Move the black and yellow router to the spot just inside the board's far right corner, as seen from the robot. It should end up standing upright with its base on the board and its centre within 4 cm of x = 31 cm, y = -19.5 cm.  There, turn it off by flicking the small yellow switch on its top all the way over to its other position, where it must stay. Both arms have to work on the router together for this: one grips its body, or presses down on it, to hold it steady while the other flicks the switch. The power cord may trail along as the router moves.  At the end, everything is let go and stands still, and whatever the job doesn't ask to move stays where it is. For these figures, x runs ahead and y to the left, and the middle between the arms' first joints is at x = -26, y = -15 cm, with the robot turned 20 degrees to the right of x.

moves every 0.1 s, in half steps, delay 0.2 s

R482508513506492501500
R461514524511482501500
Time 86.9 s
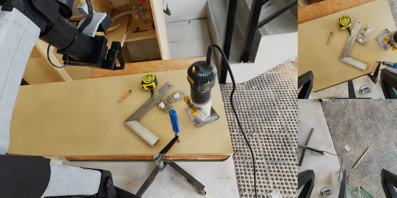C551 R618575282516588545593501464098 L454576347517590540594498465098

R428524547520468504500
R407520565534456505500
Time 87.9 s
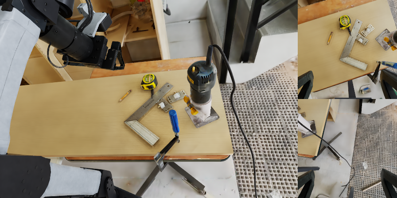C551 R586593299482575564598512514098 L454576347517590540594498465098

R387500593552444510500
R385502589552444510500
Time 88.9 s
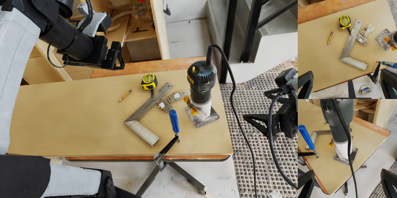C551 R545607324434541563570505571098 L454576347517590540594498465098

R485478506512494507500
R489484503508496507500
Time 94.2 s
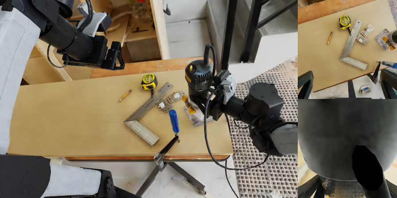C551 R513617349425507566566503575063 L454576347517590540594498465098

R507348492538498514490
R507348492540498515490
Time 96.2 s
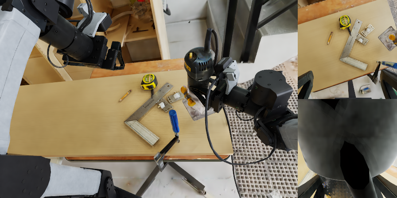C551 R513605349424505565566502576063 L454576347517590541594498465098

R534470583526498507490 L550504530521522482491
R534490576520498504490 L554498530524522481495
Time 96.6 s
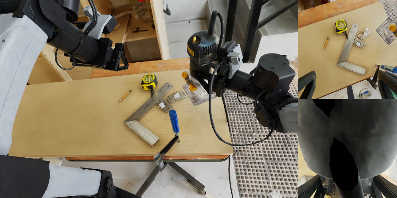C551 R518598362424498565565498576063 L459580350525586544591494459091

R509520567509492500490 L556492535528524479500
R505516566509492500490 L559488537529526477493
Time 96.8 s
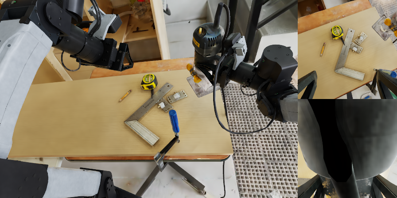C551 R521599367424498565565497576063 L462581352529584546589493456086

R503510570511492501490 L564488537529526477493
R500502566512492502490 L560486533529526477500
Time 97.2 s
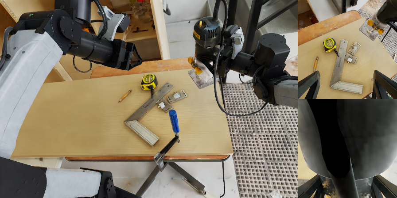C551 R522602381422499562562498578063 L470583358543575550583489445079

R508516559511496501490 L560482533530526478500
R509538537506500501490 L565480536534528475493
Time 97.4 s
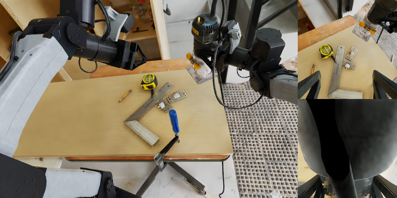C551 R521602386420498560560497580063 L473585360549570551579488440074

R507558516 L571484541535530474493
R499568506502498501490 L580492546537534470490
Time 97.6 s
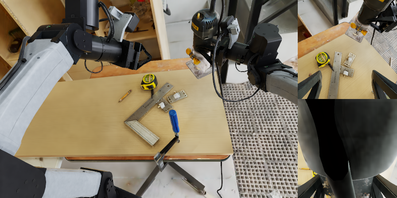C551 R523603391420498560560496580063 L477584362555564553576488436071

R496574503502498501490 L584492551538536468493
R493574501497498501490 L584490551540536469490
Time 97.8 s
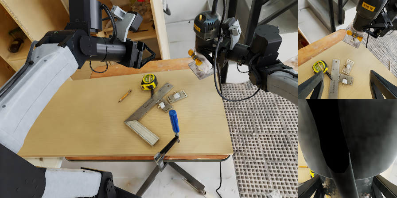C551 R524606392421499561561498579063 L480585365560559553572488432066

R494566499496498500490 L580482546540536469494
R495544497497500501490 L562474532534528475500
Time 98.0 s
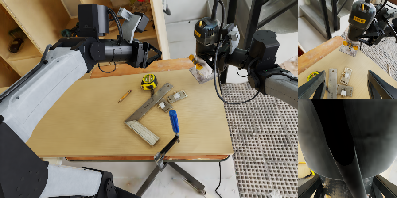C551 R524614392420503561561501580063 L487588369569550552565488425058

R495538497499500502490 L555474525531526476493
R495542497497500501490 L548476520528524479493
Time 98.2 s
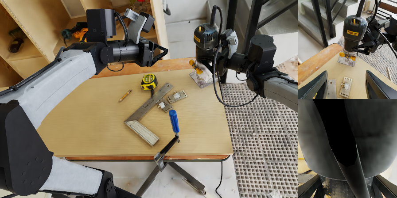C551 R524617392420505560560503580063 L491589372574544550560490421056

R495550497495500502490 L547484519525522479500
R495556497493500501490 L542492514519520483500
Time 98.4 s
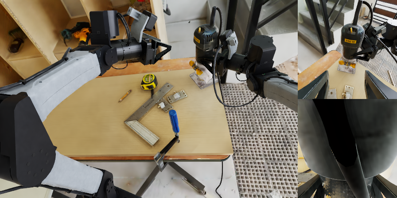C551 R524617392420505560560503580063 L494587375579536549555494417050

R495558497491500500490 L533490507515516485500
R495558497491500500490 L528488504512514486500
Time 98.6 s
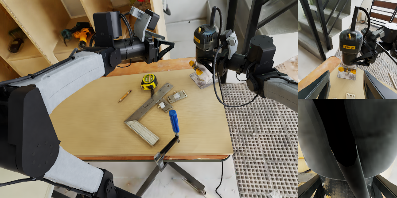C551 R524617392420505560560503580063 L496587377582532548552495415050

R495558497491500500490 L526490503511512488500
R495558497491500500490 L526496503508512489500
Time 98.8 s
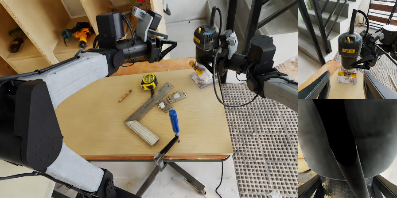C551 R524617392420505560560503580063 L498587378584528547550496413050

R495558497491500500490 L526502503508514490500
R495558497491500500490 L526504503508514490500
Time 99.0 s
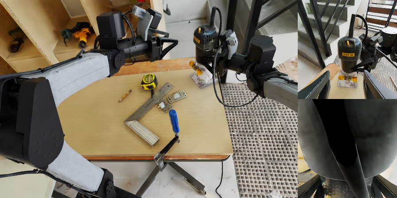C551 R524617392420505560560503580063 L500586378585525546548498412050

R495556497493500501490 L521502500507510492500
R495554497493500501490 L515498497504508493500
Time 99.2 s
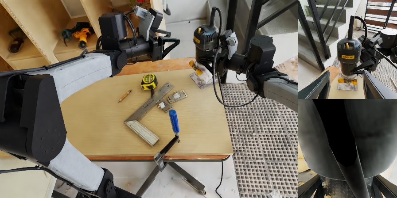C551 R524618392420505560560503580063 L501587380587522544546499411050

R496554498490500501490 L513496493503506495500
R497552496488500500490 L510498494500506496500
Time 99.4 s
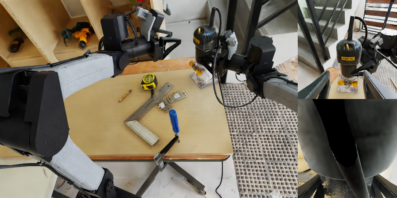C551 R524618392420504560560502580063 L502587380587521544545499411050

R497552496487500499490 L508502493499506497500
R497550496486500497490 L508504493499506497500
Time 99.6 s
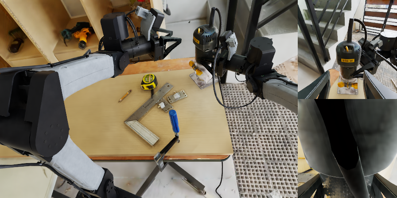C551 R524618392420502560560501580063 L502586380588520544545500411050

R497550496486500497490 L507506495
R497550496486500497490 L505506496
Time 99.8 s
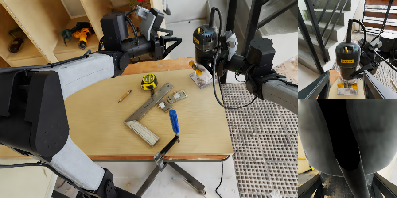C551 R524618392420502560560501580063 L502586380588519543544500410050

R497550496486500497490 L502504496
R497548496486500497490
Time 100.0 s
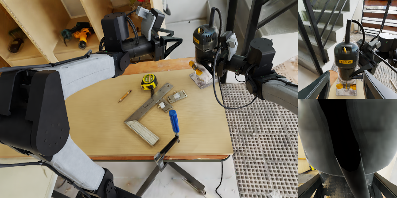C551 R524618392420502560560501580063 L503587379589519542542499409050

R499548497486500497490
R499548497484500496490
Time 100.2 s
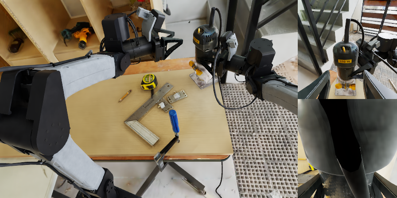C551 R524618392420501560560501580063 L503587379589519541542499409050

R499546497484498496490
R499546497484498496490
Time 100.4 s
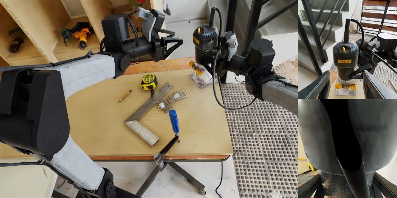C551 R524618392420501561561501579063 L503587379589519541542499409050

R499546497484498496490
R499544497484500496490
R499544497486500497490
R498538499486498497490 L528498511
R498532499489498496490 L556496522500502500500
R498530499489498496490 L556494526
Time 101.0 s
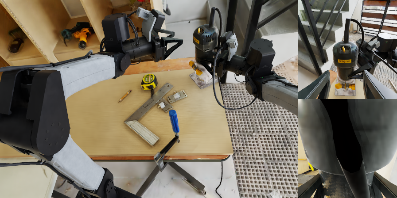C551 R524618392421501561561501579063 L503587379589519541542499409050

R500526500490500497490 L554486534502500501500
R500522500492500498490 L542478535
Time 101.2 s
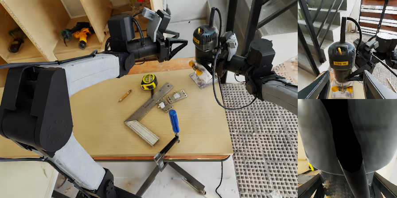C551 R524618392421501561561501579063 L509589379590520538539498408050

R500520500492500498490 L542478535504498500500
R500518500492500498490 L537488527
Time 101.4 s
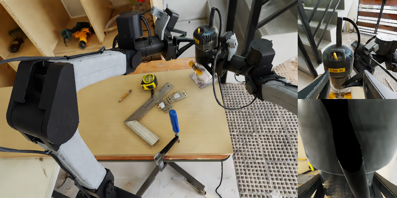C551 R524618392421501561561501579063 L514588381591519537538498408050

R500514500494500499490 L530496524
R500512500 L524500522
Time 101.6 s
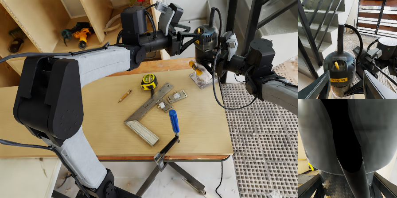C551 R524618392421501561561501579063 L517587382591519537537499407050

R500508500496500498490 L521496523
R500506500 L518496521
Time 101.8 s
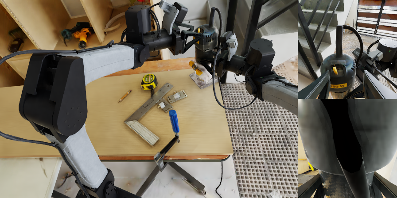C551 R524618392421501561561501579063 L520588383591519536537499407050

R500506500 L513492518
R500506500 L511494517
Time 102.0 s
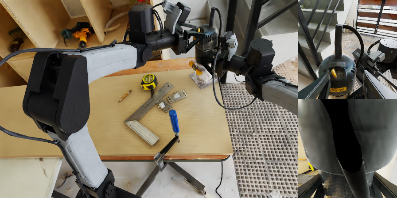C551 R524618392421501561561501579063 L521588384591520536537499407050

R500506500 L513496518
R500506500 L515498518
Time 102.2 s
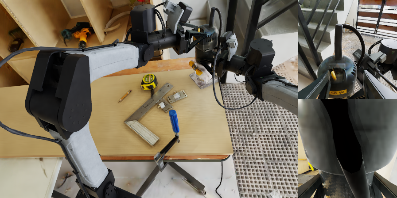C551 R524618392421501561561501579063 L522589384591520536537499407050

R500506500 L512496516
R500506500 L507492516
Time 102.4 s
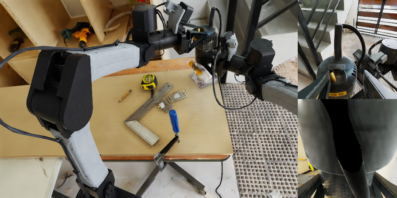C551 R524618392421501561561501579063 L523589385591520536537498407050

R500506500 L506494515
R500506500 L506494515
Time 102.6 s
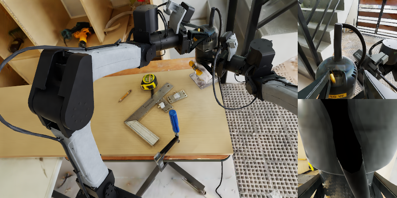C551 R524618392421501561561501579063 L523589385591520536537499407050

R500506500 L506494515
R500506500 L504496514
R500506500 L503496511
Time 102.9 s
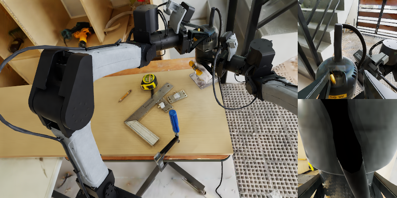C551 R524618392421501561561501579063 L523589385591520537538499407050

R500506500 L499498506
R500506500 L501498503
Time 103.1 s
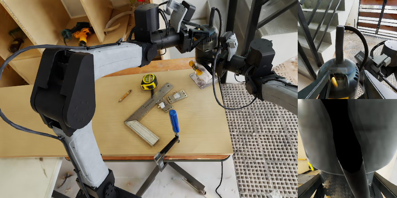C551 R524618392421501561561501579063 L524589386591520537538499408050

R500506500
R500506500
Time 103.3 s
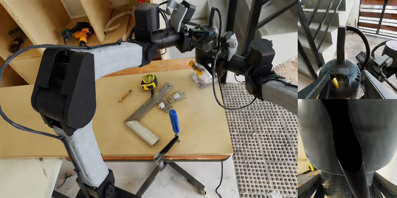C551 R524618392421501561561501579063 L524589387590520538539499408050

R500506500 L502498492
R500506500 L505498487
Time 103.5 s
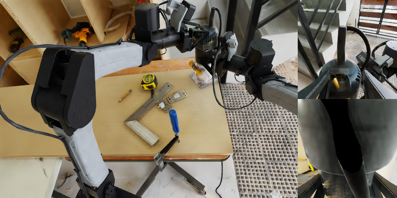C551 R524618392421501561561501579063 L524589387590520538539499408050

R500506500 L506500481
R500506500 L505500478
R500506500 L504500477
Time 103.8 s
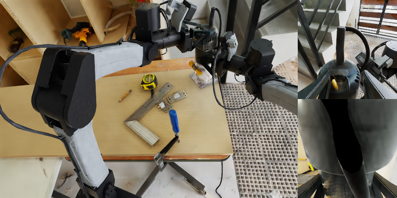C551 R524618392421501561561501579063 L525589386590520538539499408050

R500506500 L501500473
R500506500 L501502469
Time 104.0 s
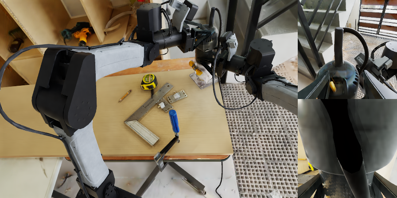C551 R524618392421501561561501579063 L526589386590519539539500408050

R500506500 L501502469
R500506500 L500500470
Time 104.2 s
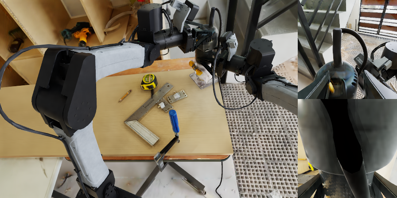C551 R524618392421501561561501579063 L526588386590519539540500408050

R500506500 L501502473
R500506500 L500502475
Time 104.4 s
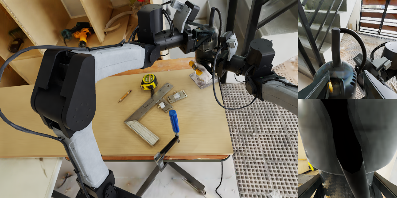C551 R524618392421501561561501579063 L526588385590519540541500409050

R500506500 L500502475
R500506500 L500502475
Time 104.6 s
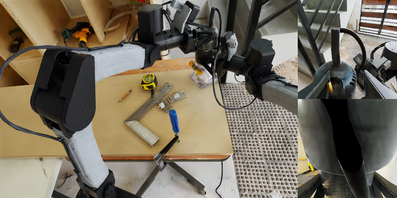C551 R524618392421501561561501579063 L526588385590519540541501409050

R500506500 L501502478
R500506500 L501500482
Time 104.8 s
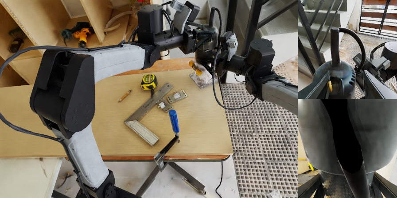C551 R524618392421501561561501579063 L526589384589519540541500409050

R500506500 L503500486
R500506500 L503500486498506499500
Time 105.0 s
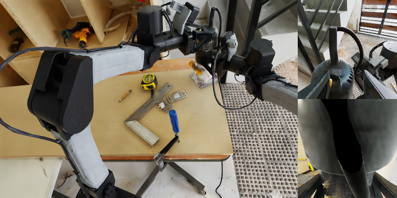C551 R524618392420501561561501580063 L526589384589519541541500409050

R502506501 L505500487498506499500
R502506501 L504500489498506499500
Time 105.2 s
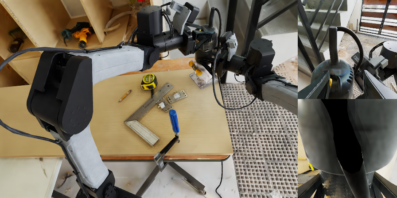C551 R524618392420501560560500580063 L525589383589519541542500409050

R502508501 L506500489498506499500
R502508501 L506500489498506499500
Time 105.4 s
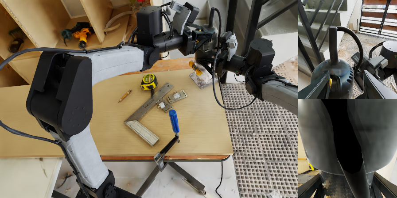C551 R524617392420501560560500580063 L525589383589519541542500409050

R502500501 L492494486
R502492501 L477488483
R502486501 L454484475
R504480502495502502490 L438480472
